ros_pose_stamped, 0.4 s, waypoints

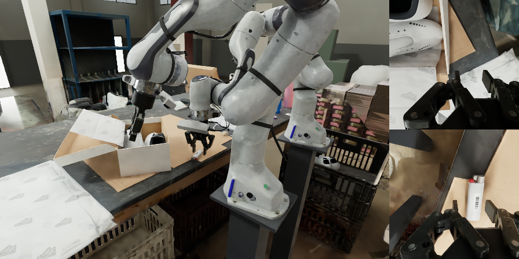R 291 193 27, 0 -2 -100, 97 26 -1, 50. L 353 501 198, 20 28 -94, -80 59 0, 42. Camera -290 937 540, 58 -71 -39, -77 -64 1
right_pose: {position: {x: 0.2911, y: 0.1928, z: 0.0267}, orientation: {x: 0.610, y: 0.792, z: -0.009, w: 0.007}}
right_gripper: {position: 0.0501}
left_pose: {position: {x: 0.3526, y: 0.5008, z: 0.1982}, orientation: {x: -0.444, y: 0.879, z: 0.078, w: 0.155}}
left_gripper: {position: 0.0422}

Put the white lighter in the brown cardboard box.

right_pose: {position: {x: 0.2942, y: 0.2023, z: 0.0128}, orientation: {x: 0.613, y: 0.790, z: -0.002, w: -0.002}}
right_gripper: {position: 0.0502}
left_pose: {position: {x: 0.3527, y: 0.5008, z: 0.1987}, orientation: {x: -0.444, y: 0.879, z: 0.076, w: 0.155}}
left_gripper: {position: 0.0416}
